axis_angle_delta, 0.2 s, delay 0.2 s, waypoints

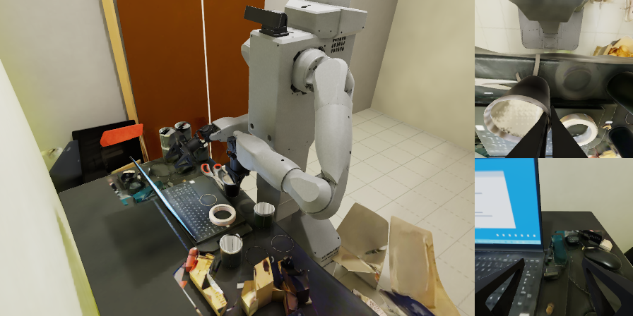R 449 -231 145, 93 4 -36, 3 -100 -1, 89. L 263 19 99, -1 0 -100, -4 100 0, 5. Camera 863 914 970, -46 -69 -56, -83 56 0

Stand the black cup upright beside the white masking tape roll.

left position: -0.7 5.7 0.1; rotation: 0.98 0.07 0.19 0.3; gripper: 0.0
